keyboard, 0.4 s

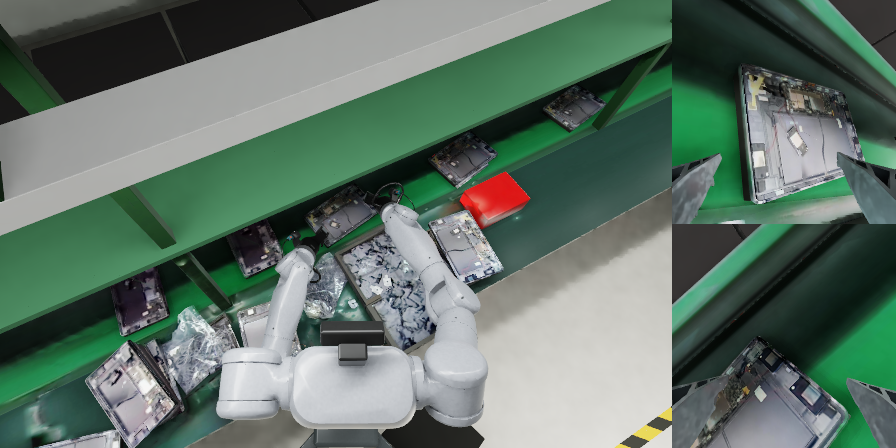R 134 1194 762, -21 62 76, 88 45 -12, 78. L -83 1200 608, 19 62 76, 70 -63 33, 78. Camera 1292, -1 88 48, 100 1 0

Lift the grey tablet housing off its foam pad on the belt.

R> a2 f23 w10 L> d17 f22 w15 k2 q5 l8
